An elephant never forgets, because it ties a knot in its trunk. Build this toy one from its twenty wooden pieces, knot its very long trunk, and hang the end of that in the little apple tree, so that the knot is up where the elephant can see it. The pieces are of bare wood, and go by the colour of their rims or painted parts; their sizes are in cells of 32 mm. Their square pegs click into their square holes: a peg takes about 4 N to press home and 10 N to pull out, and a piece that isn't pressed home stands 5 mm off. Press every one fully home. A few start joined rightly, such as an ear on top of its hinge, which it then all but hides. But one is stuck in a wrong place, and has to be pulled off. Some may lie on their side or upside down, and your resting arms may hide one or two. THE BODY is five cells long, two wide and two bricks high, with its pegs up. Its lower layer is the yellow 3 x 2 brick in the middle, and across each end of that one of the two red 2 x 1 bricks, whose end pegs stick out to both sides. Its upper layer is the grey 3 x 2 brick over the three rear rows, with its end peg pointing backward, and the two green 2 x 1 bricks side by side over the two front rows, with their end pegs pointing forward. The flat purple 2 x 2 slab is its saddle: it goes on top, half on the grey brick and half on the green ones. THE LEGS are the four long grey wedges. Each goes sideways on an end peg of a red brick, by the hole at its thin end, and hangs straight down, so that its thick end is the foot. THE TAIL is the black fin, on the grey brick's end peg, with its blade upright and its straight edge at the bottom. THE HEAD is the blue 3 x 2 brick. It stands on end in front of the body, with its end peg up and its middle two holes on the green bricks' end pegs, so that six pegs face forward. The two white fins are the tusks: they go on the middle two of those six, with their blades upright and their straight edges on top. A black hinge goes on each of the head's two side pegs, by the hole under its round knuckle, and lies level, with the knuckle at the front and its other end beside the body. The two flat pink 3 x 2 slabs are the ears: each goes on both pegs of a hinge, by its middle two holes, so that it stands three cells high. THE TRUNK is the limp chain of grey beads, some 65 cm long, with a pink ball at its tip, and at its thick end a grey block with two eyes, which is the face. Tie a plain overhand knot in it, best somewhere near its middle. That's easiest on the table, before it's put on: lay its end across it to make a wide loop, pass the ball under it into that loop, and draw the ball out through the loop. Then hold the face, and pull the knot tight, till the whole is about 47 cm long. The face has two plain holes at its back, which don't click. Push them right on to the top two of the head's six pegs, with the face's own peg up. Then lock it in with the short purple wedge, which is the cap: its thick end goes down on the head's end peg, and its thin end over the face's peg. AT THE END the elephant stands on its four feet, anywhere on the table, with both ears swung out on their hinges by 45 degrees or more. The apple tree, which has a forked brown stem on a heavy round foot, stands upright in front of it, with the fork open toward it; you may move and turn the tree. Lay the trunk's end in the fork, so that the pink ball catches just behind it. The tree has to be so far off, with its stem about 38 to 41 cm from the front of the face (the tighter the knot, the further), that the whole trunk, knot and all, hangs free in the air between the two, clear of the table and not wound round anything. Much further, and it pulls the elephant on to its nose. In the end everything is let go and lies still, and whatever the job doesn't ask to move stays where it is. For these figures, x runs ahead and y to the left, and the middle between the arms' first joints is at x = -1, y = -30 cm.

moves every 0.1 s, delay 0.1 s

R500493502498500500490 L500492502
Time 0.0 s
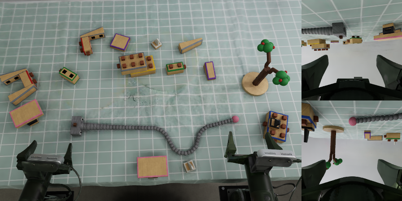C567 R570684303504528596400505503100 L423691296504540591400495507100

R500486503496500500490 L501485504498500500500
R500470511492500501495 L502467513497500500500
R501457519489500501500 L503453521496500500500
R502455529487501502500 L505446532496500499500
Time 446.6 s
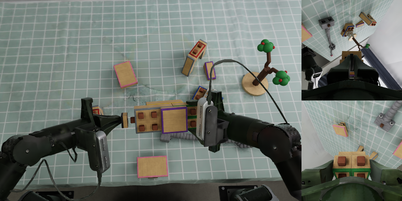C567 R521654307436563544504560420063 L476654303572553545493441581005

R500488503503501503490
R499488503503501503490
R499489502503501502490
R499489502503501502490
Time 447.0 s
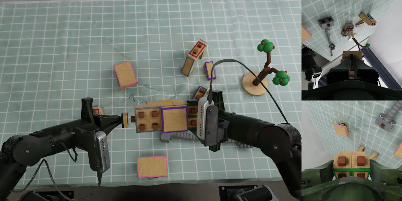C567 R521654307436563545504560420063 L477654303572553545493441581005

R499489502503501502490
R499489502503502502490
R499489502503502502490
R500489503503502502490
R500488504504502503490
R500488504504502503490
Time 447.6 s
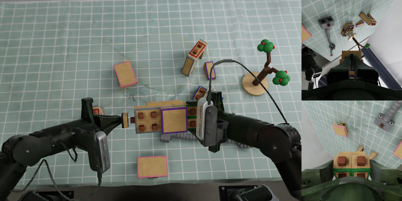C567 R521654307436563544504560420063 L477654303572553545493441581005

R500488504504501503490
R500488503504501503490
R500488503503501502490
R499489503503502502490
R499489502503502502490
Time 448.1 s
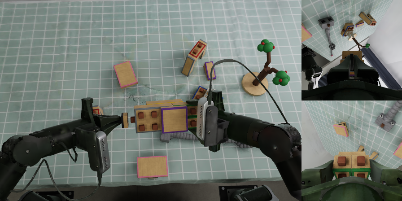C567 R521654307436563544504560420063 L477654303572553545493441581005

R500489503503502502490 L501499500
R500488504503502503490
R500488504503502503490
R500488503504501502490
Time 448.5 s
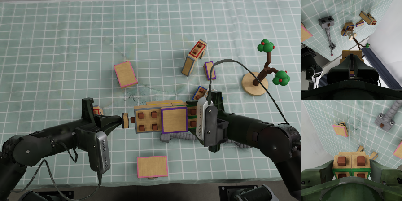C567 R521654307437563544504560420063 L477654303572553544494441581005

R500488503504501503490 L501499500
R500488503504501503490 L501499500
R499488503503501503490 L504499501
R499489502503501502490 L505499501
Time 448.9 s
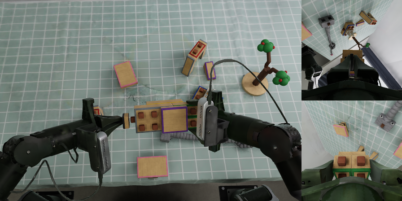C567 R521654307436563544504560420063 L478654303572553544493442581005

R499489502503501502490 L506499500
R499489502503502503490 L505498499500500499496
R499489502503502503490 L504498499
R499489502503501503490 L504498498
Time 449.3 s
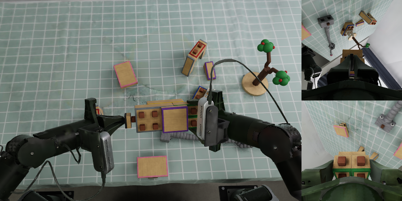C567 R521654307437563545504561421063 L479654303572553545493441581005

R499489502502501503490 L503498498
R498489502502501503490 L503499498
R498490501502501503490 L503499498
R497490501502501503490 L503498497
R498490502502501503490 L503498497
R498489502502501503490 L503499497
R497491499501500503490 L503497500
R496492496500499502490 L502496502500500498496
R496493496 L502495503
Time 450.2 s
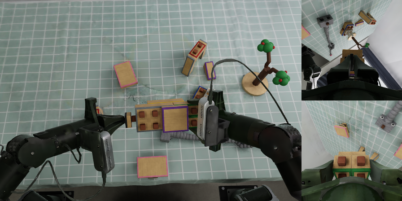C567 R522654307437563545504561421063 L479654303572553545493441580005

R495493494500497502490 L502494503501499498496
R494494493500496502490 L502494504
R494494492500496502490 L501493505
R494495491500496501490 L499493507501497498496
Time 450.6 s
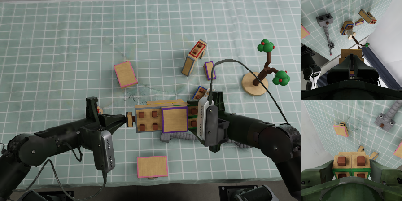C567 R521654307436563544503560420063 L480654304573552545493441581005

R495496492500496501490 L499494507502497498496
R495496492500496501490 L499494506501498498496
R495496492500496500490 L499495507501497498496
R495496492500496500490 L499494506502498498496
R495496492500496500490 L499494506501498498496
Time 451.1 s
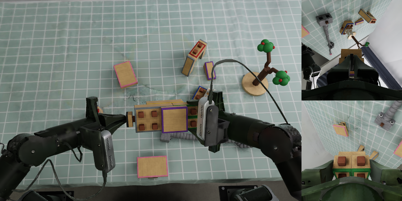C567 R521654306436563544503559420063 L480653304573552545493441580005

R496495492500496500490 L499494506501498498496
R496495493501495500490 L499494506501498498496
R496495493501495500490 L499495505501498498496
R496495493501495500490 L499495505501498498496
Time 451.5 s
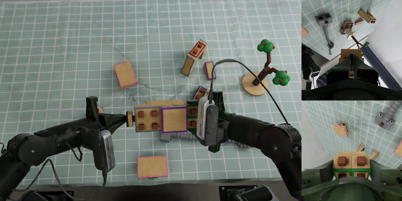C567 R521654307436563544502559420063 L480653304573552545493441580005

R495495493501496500490 L499495505
R495495493501496501490 L499495505
R495495492500496501490 L499495505
R495496492500495500490 L499495505
R495496492500495500490 L499496505
R495495492501495500490 L499495505
R495495493501496500490 L499496505
R495495493501496501490 L499496505
R494492494501497502490 L502497503500499499496
R494489497501499504490 L505498500499501500496
R492487496501499506490 L506497499
R490485495500499507490 L508496497498502499496
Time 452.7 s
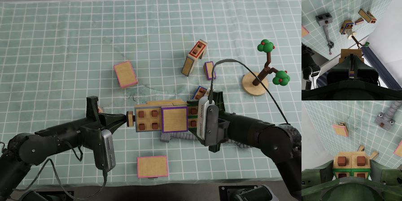C567 R521654307436563544502559419063 L480653304573552545493441581005

R487484494500498508490 L508496495498502498496
R486483492499497509490 L508497495497502498496
R484482491499497510490 L509497494497503497496
R482481489498496511490 L510497493496503497496
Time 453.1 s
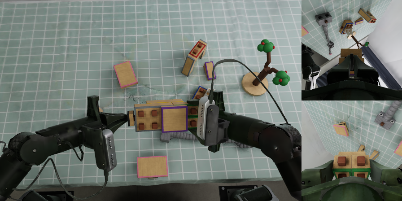C567 R521654307436562545502559419063 L480653304573552545493441581005

R480481487497496512490 L511497492496503497496
R480481487497496511490 L511497492496503496496
R479480487497496512490 L512497491495503496496
R478480486496495513490 L512497491495503496496
R478480486496495512490 L512497491495503496496
R478480486497495512490 L512497491495503496496
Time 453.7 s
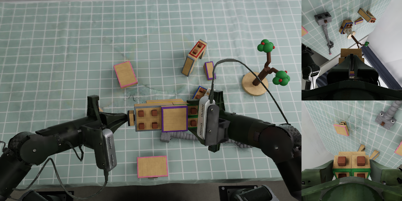C567 R521653307436562545502559420063 L481653304573552545493441580005

R478480486496495512490 L512497491495503496496
R478480486496495512490 L512497491495503496496
R478480486496495512490 L512497491495503496496
R478480486497495512490 L512497491495503496496
R478480486497495512490 L512497491495503496496
R478480486496495512490 L512497491495503496496
R484483490498497510490 L509499493496503497496
R488484494500498508490 L507500495497502498496
R489485495500499507490 L506500495497502498496
R492486497501500506490 L505501496498501499496
R494487499501500505490 L503501498
R496488500502501504490 L502501498
R497488501502501504490 L502502499499500500496
R499489502502502503490 L501502499
R501490503503502502490 L500502500
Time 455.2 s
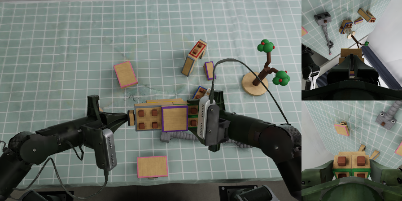C567 R521653307436562545502560420063 L481653304573552545493441580005

R502491504503502501490 L499502501499500500496
R503491505503503500490 L498502501500499501496
R502491504503502501490 L498502501
R500490503503502502490
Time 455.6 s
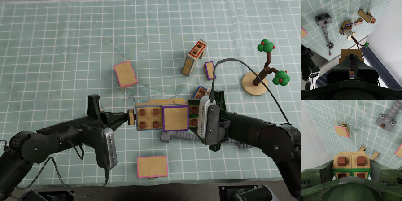C567 R522654307437563546502560420063 L480653305572553545493441581005

R500489503504501502490
R500489503503501502490
R500489503503501502490
R499489502504501502490
R499489502504501502490
R499489503503501502490
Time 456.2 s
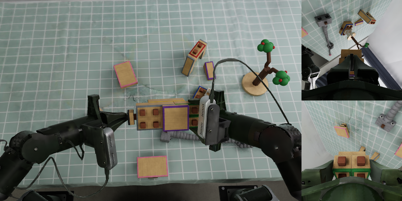C567 R522654307437563546502560420063 L480654305572553545493441581005

R500489503503501502490
R500489503503502502490 L500502500
R499489502503501502490 L500502500
R499488502503501503490 L501502500
R497487501502501504490 L504501499499502500496
R494486499502500505490 L507500498498503500496
R490484496501499507490 L509498496498504499496
R487482494500499509490 L511495493497505498496
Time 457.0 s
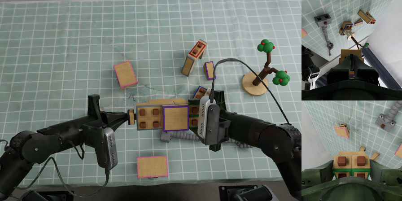C567 R522654307437563546501560420063 L481653305572553545493441580005

R483480492499498511490 L512495491496505497496
R482480490498497512490 L513496490496505496496
R479479489497496513490 L514496489495505496496
R480479489497496512490 L513496490495505496496
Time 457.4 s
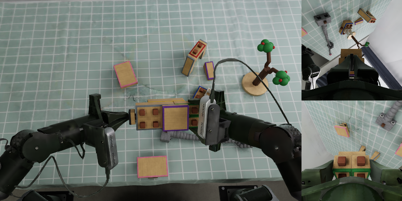C567 R522654307436562546501560420063 L481653305573553544494441580005

R478478488496496514490 L514496489494504495496
R476477486496496515490 L515495488493504495496
R475476485495496516490 L516494487493505494496
R473475485495496516490 L517494486493505494496
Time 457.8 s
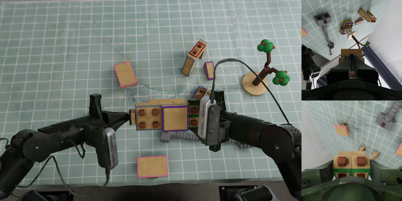C567 R522653307436562545502560420063 L481653305573553544495441580005

R472474484494495517490 L517494486493505493496
R472474484494495517490 L517494486493505493496
R473475484494495517490 L517494486493505494496
R473475483494496517490 L517494486492505494496
R473475484494496516490 L517494486492505494496
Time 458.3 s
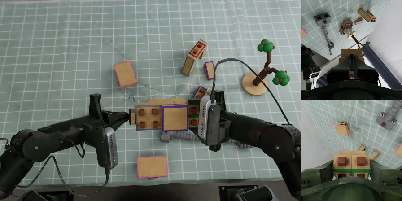C567 R522653307436562545502560420063 L481653305573553544495440580005

R473476484494496516490 L517494486492505494496
R473475484494496517490 L518494486492505494496
R473475484494496517490 L518494486493505494496
R473475484494496516490 L518494486493505494496
R479479489496497513490 L513496489494504495496
R485482492498498510490 L510498492495503497496
R487483494499499509490 L509499493496502497496
R490484496500500508490 L507500495497502498496
R492486498501500506490 L505501496497501499496
R495487499501501505490 L504501497498501499496
R497488501502501504490 L503502498
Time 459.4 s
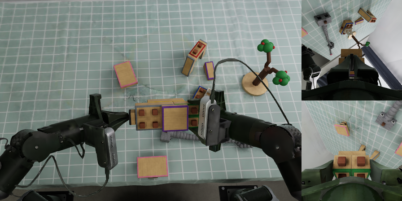C567 R521653307436562545502560420063 L481653305573553544495440580005

R497488501502501504490 L502502499498501500496
R498489502502502503490 L501502500499500500496
R501490503503502502490 L501502500
R502490504503503502490 L500502501
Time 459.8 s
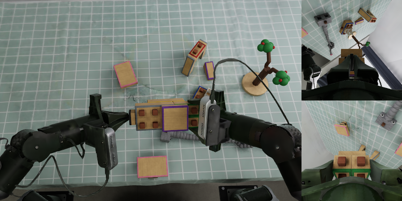C567 R522653307436562545502560420063 L481653305573553544495440580005

R503491505503503501490 L499502502499499500496
R502490504503502502490 L499502502
R501490504503502502490 L499502502
R501490504503502502490 L499502502
R501490504503502502490 L499502502
R501490504503502502490 L499502502
R501490504503502502490 L499502502
R501490504503502502490 L499502501
R501490504503502502490
R501490503503502502490
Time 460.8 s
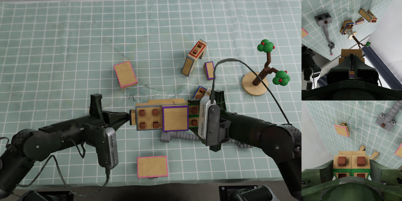C567 R522653307436562545502560420063 L482654305573553543495441580005

R500490503503502502490 L500502500
R500490502503502502490 L501503500
R499490502502501502490 L501503500499500501496
R499490502502501502490 L500503500499500501515
R499491502502501502490 L500502500499500500515
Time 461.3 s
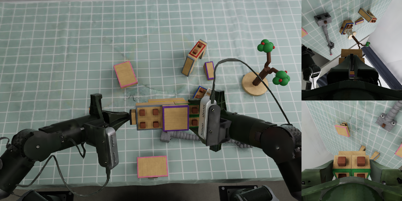C567 R522653307436562546502561421063 L482653305573553544494441581009

R499491502502501502490 L499502499500501501511
R499494501 L500501499
R499495500 L500501498
R499495500 L500500498
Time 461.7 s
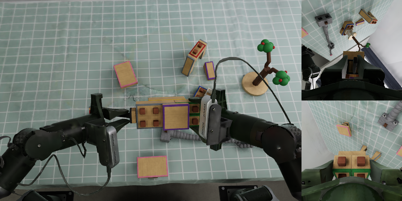C567 R522652308436561547502562421063 L482654306572554544494442581019

R499495500 L500500498
R499496500 L500500497
R499496500 L500500497
R499495500 L499497495
R499495500 L497493492
R498494507499502502490 L492484487
R498492515497504503490 L488475483502501500500
R498490529494507504490 L485468485504500498500
R500491540490511505490 L483466489506498497500
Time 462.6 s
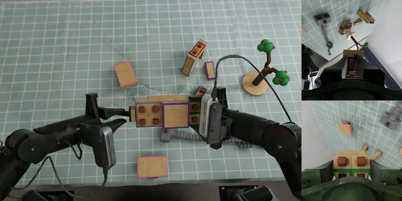C567 R521650309436561547501562421063 L479650305571553546492441580020

R501492543490512505490 L485470490506498498500
R502496544490512505490 L485470494507497497500
R502499543490510503490 L483467500510495496500
R502502543489509503490 L483466500511495496500
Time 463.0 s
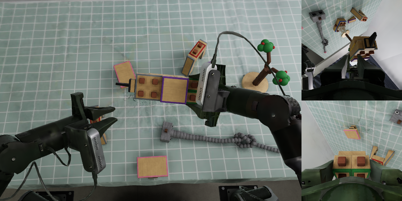C567 R521648323439563548488552416063 L474641303571548552486437577020

R503505543489509503490 L487471498509496497500
R504508542489509503490 L491476496507498498500
R504509540489509503490 L493481496506499498500
R506512540489508502490 L495486496505500499500
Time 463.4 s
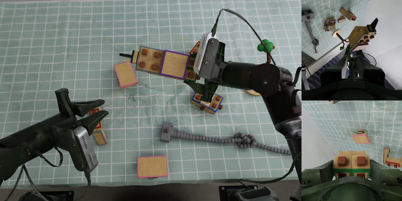C567 R522648338442566547476542412063 L470634304569541559480433571020

R507514539489508502490 L498490495504501500500
R507515538490508502490 L500492493503502500500
R508517537490508503490 L500492493503502500500
R509518536490508503490 L499493494503501500500
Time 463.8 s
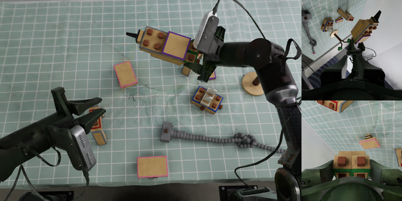C567 R524653354445570546465530412063 L469633305568540561478432570020

R509519535490508502490 L499493494
R510520534490508502490 L499493494
R511522533490508502490 L500493495503502500500
R511523532491508503490 L500493495503502500500
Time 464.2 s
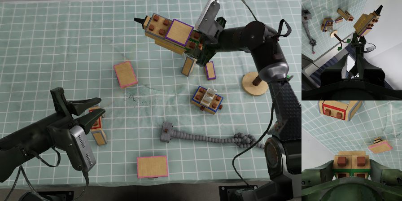C567 R527660367448573544454520413063 L469633305568540561478432570020

R512525530491508502490 L500493494503502500500
R513526529491508502490 L501493494503502500500
R512525526492507502490 L500493494502502500500
R508517516494504501490 L500493495
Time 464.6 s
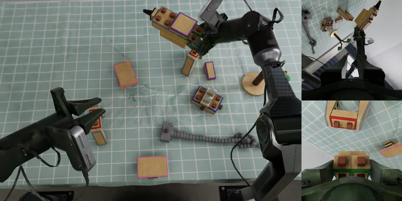C567 R531669378451576543444510417063 L469632305568540561478432570020

R506515511495503501490 L500493495
R504514508496502500490 L500494494503502500500
R504513508497502500490 L500494494502502500500
R504513507497501500490 L500494495
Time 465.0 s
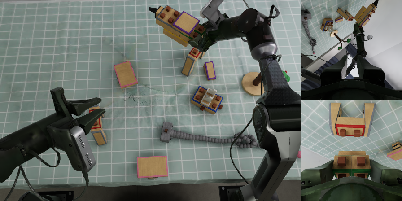C567 R533673382451577541441506420063 L469632305568540561478431569020

R503508505 L500494494
R502507503 L501494494503502500500
R500506500 L501494494503502500500
R500507500 L500494495503501500500
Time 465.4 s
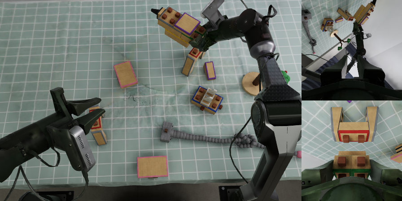C567 R534677384452578540439504420063 L469632305568540561478432570020

R499508500500500500490 L500494495503501500500
R499508499 L500494495503501500500
R499508498 L500493496503501500500
R498508498 L500493496503501500500
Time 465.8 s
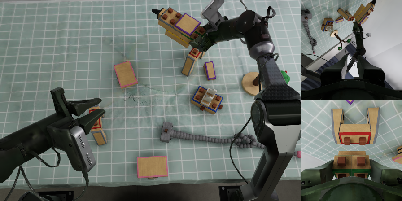C567 R535679385452578541438504421063 L469633304568540561478432570020

R498506498 L500493496503501500500
R498504498 L500493496503502500500
R498503498 L500493496503502500500
R498502498 L500493496504502500500
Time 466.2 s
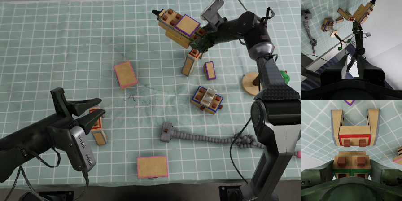C567 R535680385452578541438504421063 L469633304568540561478432570020

R498502498 L500493495503502500500
R499501499 L500494495503502500500
L500494495
L500494495
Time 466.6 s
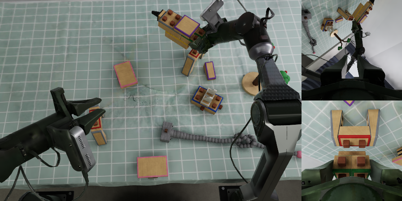C567 R535680385452578540439504421063 L469632304569540561478431570020

L500495495
L500495495
L500495495
L500495495
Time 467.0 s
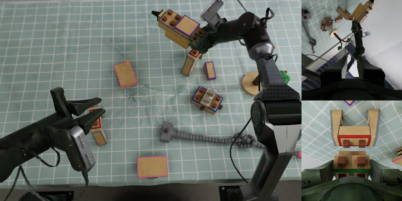C567 R535680385452578540439504421063 L469632304569540561478431569020

L500495495
L500495494
L500495494
L500495495
L500495495
L500495494
L500495494
L500495494
L500495495
L500495495
L500495494
L500495494
L500495494
L500495494
L500495494
L500495494
L501496495
L501496496
L500496496
L500496497
L500496497
L500496496
L500496496
L500496496
L501496496
L501496496
L500496496
L500496497
L500496496
L500496496
L500496496
L500496496
L501496496
L501496496
R500502499 L500496496
R501504498499499500490 L500496497
R502506496 L500496496
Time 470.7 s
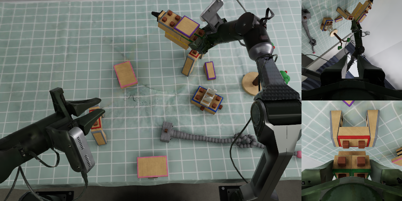C567 R534681384452578540439503421063 L469632304569539561479431569020

R503506496499499500490 L500496496
R504504497 L500496496
R505502498 L500496496
R506502498500501500490 L501496496
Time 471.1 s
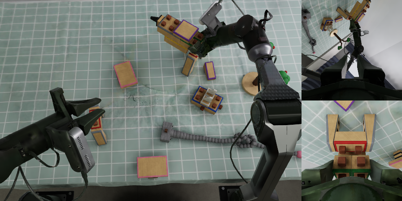C567 R534684382451579537441501419063 L469632304569539561479431569020

R507503497499501499490 L500496496
R507501499 L500496496
R507499500 L500496497
R506498501 L500496496
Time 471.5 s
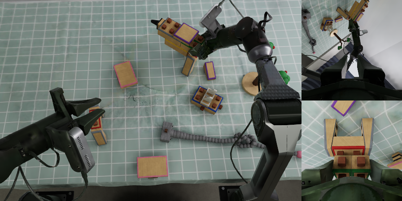C567 R535686381451580535441499419063 L469632304569539561479431569020

R506496501 L500496496
R506496501 L500496496
R506496502 L500496496
R506496502 L500496496
R505496502 L500496496
R506496501 L500496496
R505496501 L500496496
R505496501 L500496496
R506496502 L500496496
R506496502 L501496496
R505496501 L501496496
R505496501 L500496496
R506496502 L500496497
R506496502 L500496497
R506496501 L500496496
R505496501 L500496496
R505496502 L500496497
R506496502 L500496497
R506496501 L500496496
R505496501 L500496496
R506496502 L500496497
R505496502 L500496496
R505496501 L500496496
R505496501 L500496496
R505496502 L500496496
R506496502 L501496496
R505496501 L501496496
R505496501 L500497497
R505496502 L500497497
R505496502 L500497497
R505496501 L500497497
R505496501 L500497497
R505496502 L500497497
R506496502 L501497497
R506496501 L500497497
R505496502 L500497498
R505496502 L500497498
R505496501 L500497497
R505496501 L500497498
R507495502 L500497498
R508494503502501500490 L501497497
R510493503503501500490 L501497497
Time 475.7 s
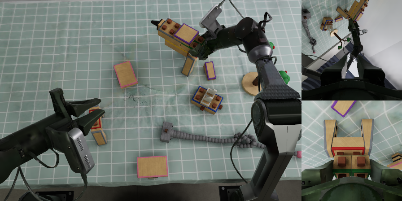C567 R535686381451580535441500419063 L469632304569539561479430569020

R510492503503501500490 L500497498
R507492503 L500497498
R505493502 L500497498
R504494502 L500497498
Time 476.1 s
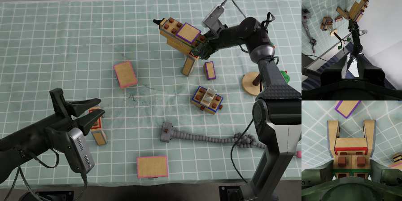C567 R537686382451579536441500419063 L469632304569539561479430569020

R504495502 L500497498
R505497502 L500497498
R505500502 L500497498
R505502501 L500497498
R505502501501501499490 L500497498
R506502501
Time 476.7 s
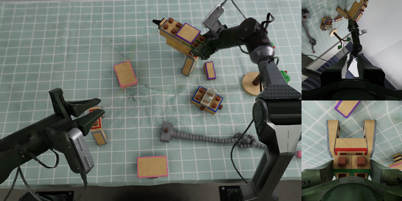C567 R536686382450579537441501419063 L469631304569538561479430568020

R506502500
R506502500
R506502500
R506502500
R505502500
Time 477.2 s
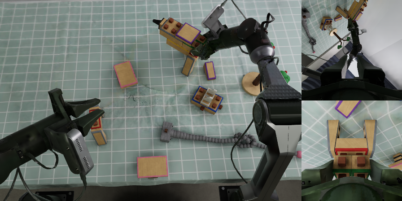C567 R537686382451579537441501419063 L469631303569538561479430568020

R504501500
R504500501
R504500501
R503500501
R503500501
R503500501
R504500501
R504500501
R503500501
R503500501
R503500501
R503500501
R503500501
R503500501
R503500501
R503500501
R503500501
